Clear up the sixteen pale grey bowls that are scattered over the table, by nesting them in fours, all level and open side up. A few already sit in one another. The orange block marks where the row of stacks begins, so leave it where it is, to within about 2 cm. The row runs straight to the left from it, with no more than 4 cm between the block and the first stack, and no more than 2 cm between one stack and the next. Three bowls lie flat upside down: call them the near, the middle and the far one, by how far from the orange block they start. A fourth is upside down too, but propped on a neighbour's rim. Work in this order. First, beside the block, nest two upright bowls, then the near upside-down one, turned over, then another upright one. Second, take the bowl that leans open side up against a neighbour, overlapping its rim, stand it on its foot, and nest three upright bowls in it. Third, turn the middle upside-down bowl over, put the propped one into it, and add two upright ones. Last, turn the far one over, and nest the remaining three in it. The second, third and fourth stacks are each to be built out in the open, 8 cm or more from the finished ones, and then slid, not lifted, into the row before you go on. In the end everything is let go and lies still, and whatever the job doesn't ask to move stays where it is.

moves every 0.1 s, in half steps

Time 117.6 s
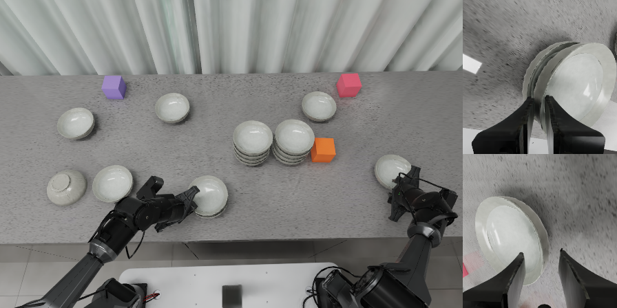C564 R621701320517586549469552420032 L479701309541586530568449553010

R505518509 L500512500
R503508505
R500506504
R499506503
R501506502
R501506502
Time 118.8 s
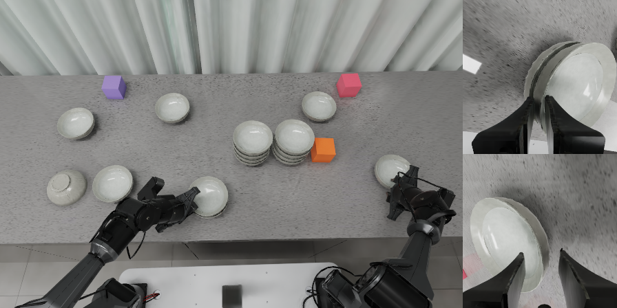C564 R622703321516586549468551420024 L479702309541586531568449553013

R500500500499498498468 L500500500500500500523
R500500500500500500484 L500500500500500500516
R500500500500500500492
R499500498500500500492
R500500500500500500492
hold
R499472503502500499492 L491482492
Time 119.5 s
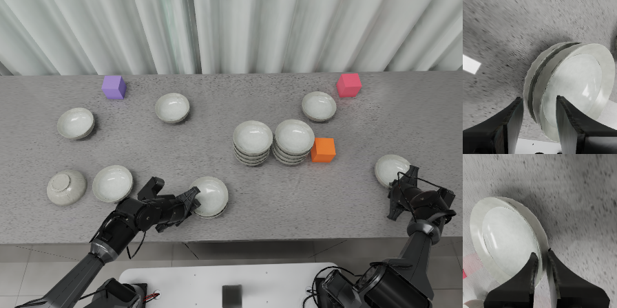C564 R622703321516586549468551420009 L479702309541586531568448553032

R500444504503500498492 L481464487
R477404520503490498492 L445460501498478501500
R456370536505482497492 L411464518498458501500
R421366551503470498492 L370480530497432502500
R396378561503462498492 L343492536497416502500
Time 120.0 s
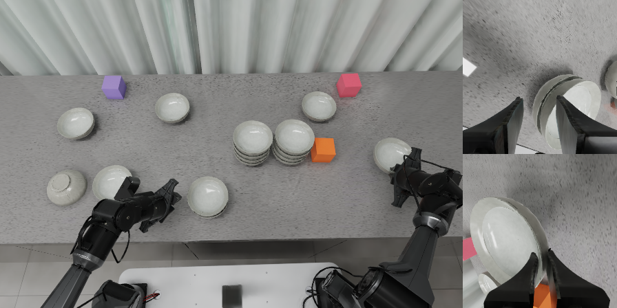C564 R616687327511585551476552418009 L466696312535585539556448565032

R375402559502456499492 L327504524497406502500
R364418556502452499492 L322514511496404500500
R355436547503452498492 L328520492497404499500
R352446542505452497492 L334524483499406498500
R347454531508452498492 L372526485500426500500
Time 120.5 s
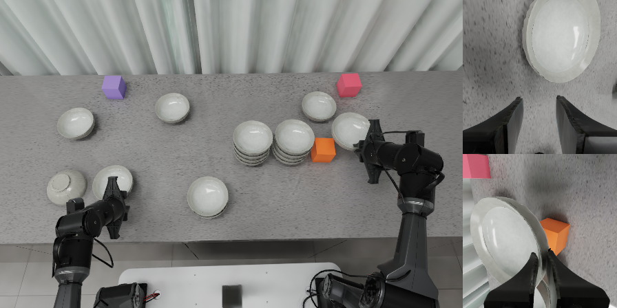C564 R587673339492585553507553416009 L428698315504586551501449586032

R345458523511452499492 L407526490501448502500
R344464508509452500492 L450516496502472503500
R342468497509454500492 L472508500502486503500
R343472485507454501492 L485502502502494503500
R344476475505454502492 L491502500
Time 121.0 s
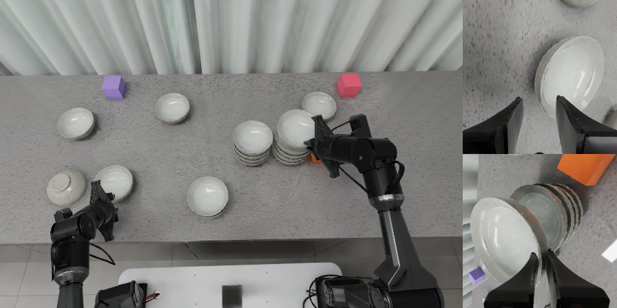C564 R553669340473583548537555425009 L417701314493586551482448584032

R348480462505452502492 L491502500
R351482451504452500492 L491502500
R356488436503452501492 L493500499
R360492427502452499492 L496500500
R368502416499454498492
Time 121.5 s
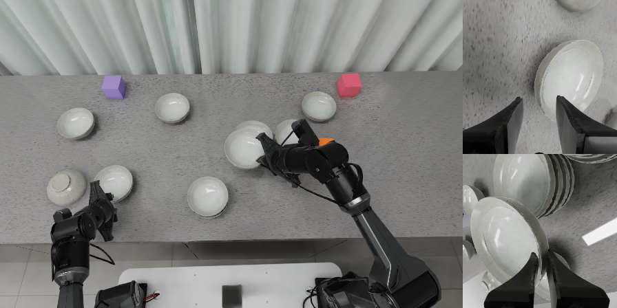C564 R519671326457584532564554445009 L416701314491585552482448583032

R374510410499454498492
R392526410500458500492
R405538413504462503492
R437542441505476504492
R462540469506486503492
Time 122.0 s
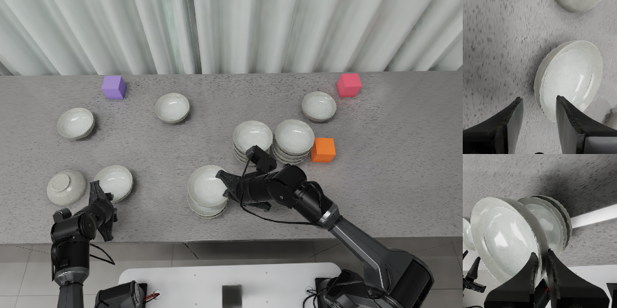C564 R500681308452586516578550464009 L416701314491585552482448583032

R482516492506494503492
R489498501506498506492
R493484504506500506492
R495482503506500506492
R497482502506500506492
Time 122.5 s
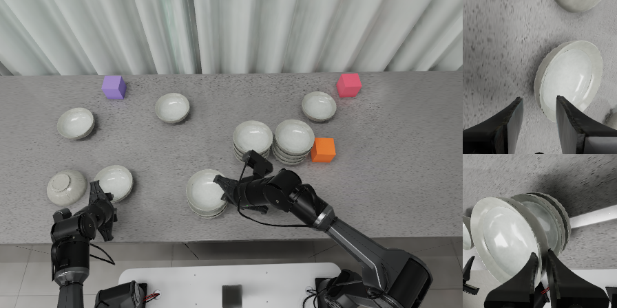C564 R498684308452586516579551465009 L416701314491585552482448583032

R497482502506500506492
R497484502505500504492
R497486499
R499488498
R500490500
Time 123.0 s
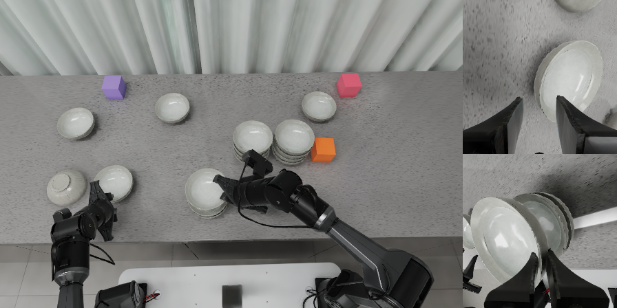C564 R498682308451585518578552466009 L416701314491585552482448583032

R500492500
R499496503
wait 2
R500518500499500498492 L498516508
R502540499498500497492 L495532519
R502552499 L495540524
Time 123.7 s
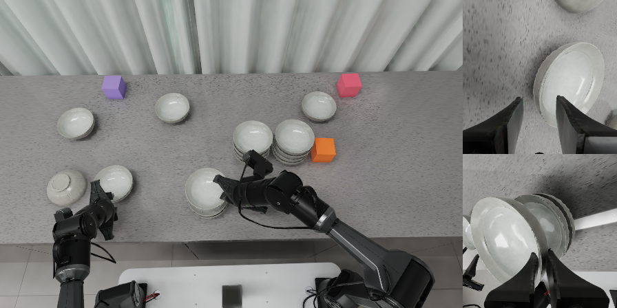C564 R498684308450585518578553466009 L415703315490585552482447583032

R503558496 L495540524
R501542497 L499526514
R499528498 L501514506
R498518497 L504506503
R500516496 L504504500
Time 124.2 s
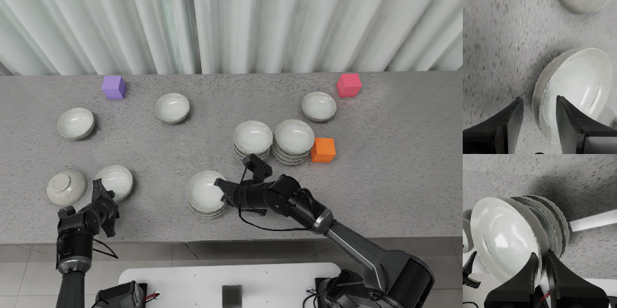C564 R498688308450585519578553466009 L414707318490585552481447583032

R500518496 L504504500
R500518496 L504504500
R501514497 L504504500
R501510497
R502504499
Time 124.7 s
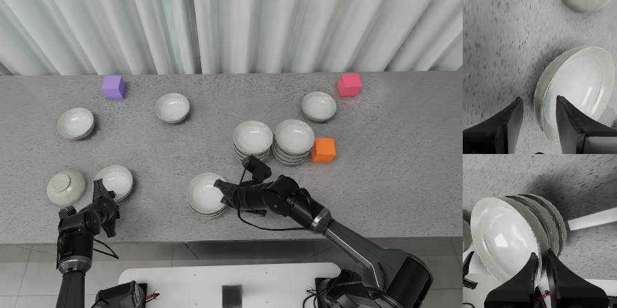C564 R498690308451586518579552466009 L415707317490585551481448583032

R500502500
hold
hold
hold
R500500500500500500540 L500500500499500498468
R500500500500500500540 L500500500499500498468
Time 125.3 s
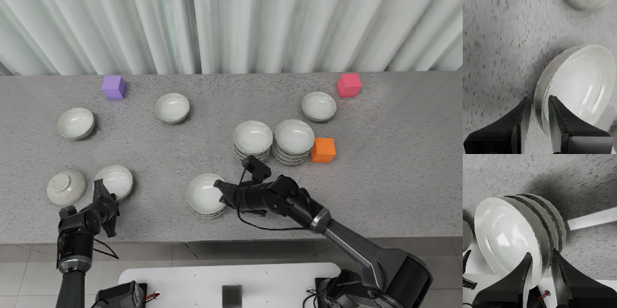C564 R498690308451586517579552466028 L415708318491585551482448583014

R502500499500500500540 L498500501499500498484
R502500499500500500527 L497498499500498500491
R502500499499500498512 L498498501500498500492
L498498501499498498492
hold
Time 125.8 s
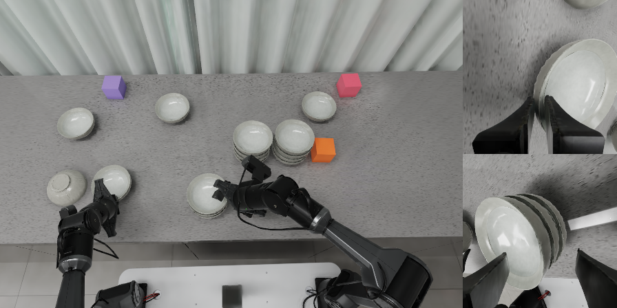C564 R498690308451586517579552466065 L415708318491585551482448583010

hold
hold
R511484496 L503474501502502499492
R520466491 L507448505
R529454465501504502500 L543418515503518501492
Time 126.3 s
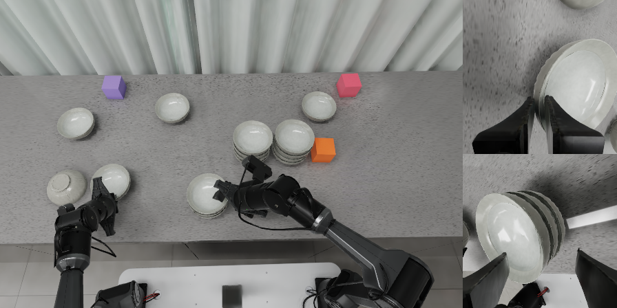C564 R499688306451586516579551466065 L416704318493586550482449584010

R537446443505510504500 L577396523505534502492
R551454419505516509500 L615396520504550503492
R560472402504520511500 L634404514504556503492
R554496421504518511500 L648420497501560502492
R540510450503516510500 L651432486501562502492
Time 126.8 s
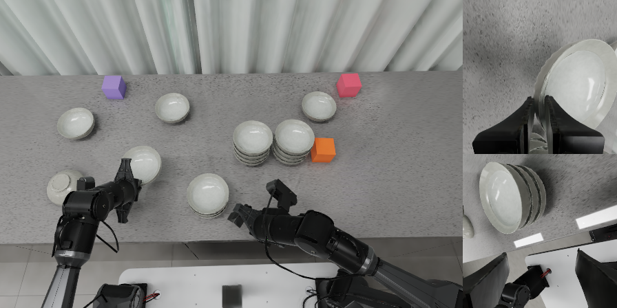C564 R509679288447581523571558460065 L443685322512585551514448584010

R520514482503510505500 L652442467501564502492
R505510502504504503500 L651450454502564503492
R498508508 L637468441504560503492
R497508511 L624484435504556503492
R496508509 L584506450503538501492
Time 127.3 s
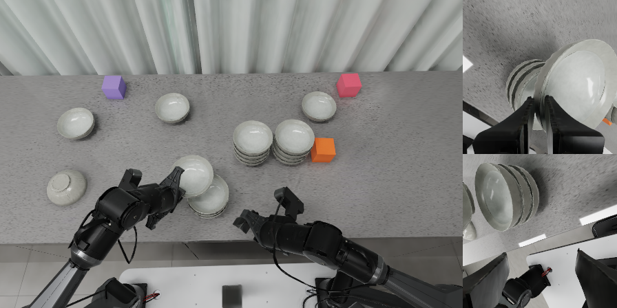C564 R511680286446580525569560458065 L474679311531586540550449570010

R496508509 L550520467503524501492
R498506508 L523516487504512500492
R499506507 L511506499506506499492
R498504505 L506494503508502498492
R499504503 L505492504508502498492
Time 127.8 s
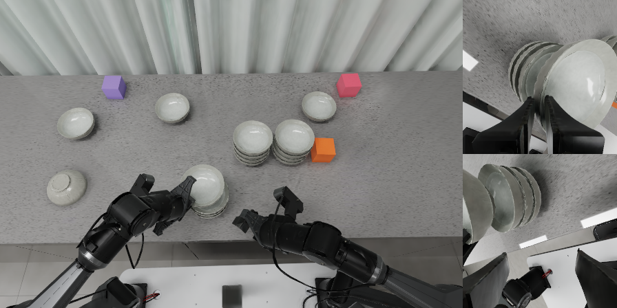C564 R511680287445580526569560460065 L479682308533587537555451567010

R498504501 L504492503505502497492
L502494503
L501494502
L500494500
L499496498
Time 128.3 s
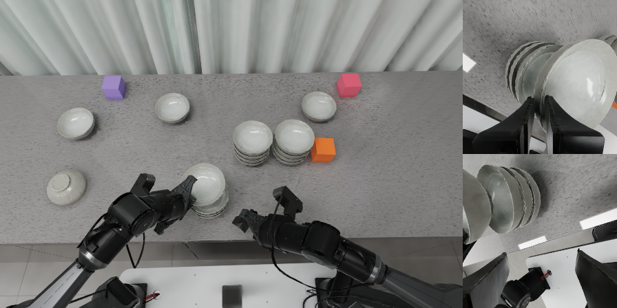C564 R511680287446580527569560460065 L479682308534586538555449566010

L497496499
hold
hold
hold
hold
L509520495500500509492
